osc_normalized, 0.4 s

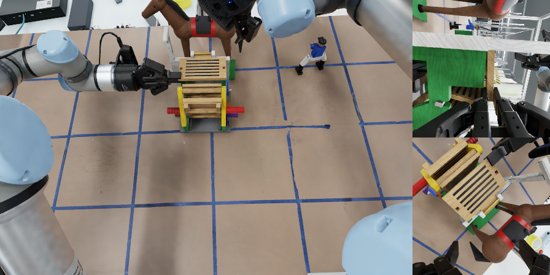R 700 -50 283, 27 21 -94, 63 70 34, 87. L 628 83 188, -4 -100 -1, 8 -1 100, 10. Camera 175 -20 791, 40 4 -91, -2 -100 -5

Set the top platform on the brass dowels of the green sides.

[0.000, 0.000, 0.000, 0.000, 0.000, 0.000, -1.00, -0.001, 0.004, -0.013, -0.009, -0.034, -0.001, 1.00]
